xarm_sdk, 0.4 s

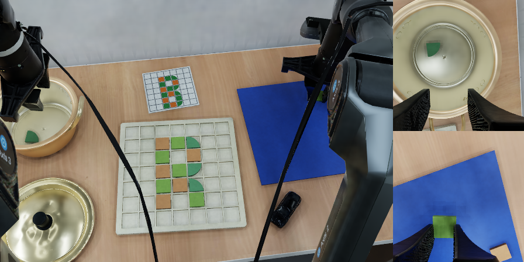R 392 -292 44, 2 -1 -100, -33 -95 0, 24. L 396 220 116, 12 2 -99, 98 -18 12, 42. Camera -31 -5 655, 51 -6 -86, -11 -99 0
right.set_servo_cartesian([391.6, -291.8, 44.3, 179.9, -1.4, -19.0])
right.set_gripper_position(203)
left.set_servo_cartesian([395.8, 220.0, 116.2, 173.3, -2.3, 79.8])
left.set_gripper_position(359)

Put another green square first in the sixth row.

right.set_servo_cartesian([357.9, -244.1, 48.7, 178.8, -1.9, -16.6])
right.set_gripper_position(151)
left.set_servo_cartesian([395.8, 220.0, 116.3, 173.3, -2.4, 79.8])
left.set_gripper_position(363)
